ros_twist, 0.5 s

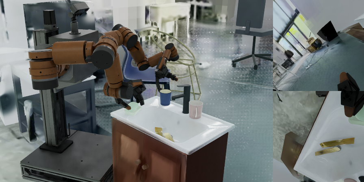R 326 -42 43, 31 -14 -94, -61 -78 -9, 69, tips -85 -67 154, -135 -156 138, -89 -156 152, -38 -91 42, -19 -109 35. L 439 510 47, 94 0 -35, 1 -100 2, 151, tips -94 46 167, -183 208 115, -160 232 111, -37 91 42, -19 109 35. Camera 942 -1677 778, -32 88 -34, 94 34 0

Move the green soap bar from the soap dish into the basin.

right_twist: {linear: {x: 0.000, y: 0.000, z: 0.026}, angular: {x: 0.00, y: 0.00, z: 0.00}}
right_gripper: {position: 0.066}
right_thumb: {thumb_x: 0.000, thumb_y: 0.000, thumb_z: 0.000}
right_index: {index_x: 0.000, index_y: 0.000, index_z: 0.000}
right_middle: {middle_x: 0.000, middle_y: 0.000, middle_z: 0.000}
right_ring: {ring_x: 0.000, ring_y: 0.000, ring_z: 0.000}
right_little: {little_x: 0.000, little_y: 0.000, little_z: 0.000}
left_twist: {linear: {x: 0.000, y: 0.000, z: 0.000}, angular: {x: 0.00, y: 0.00, z: 0.00}}
left_gripper: {position: 0.151}
left_thumb: {thumb_x: 0.000, thumb_y: 0.000, thumb_z: 0.000}
left_index: {index_x: 0.000, index_y: 0.000, index_z: 0.000}
left_middle: {middle_x: 0.000, middle_y: 0.000, middle_z: 0.000}
left_ring: {ring_x: 0.000, ring_y: 0.000, ring_z: 0.000}
left_little: {little_x: 0.000, little_y: 0.000, little_z: 0.000}
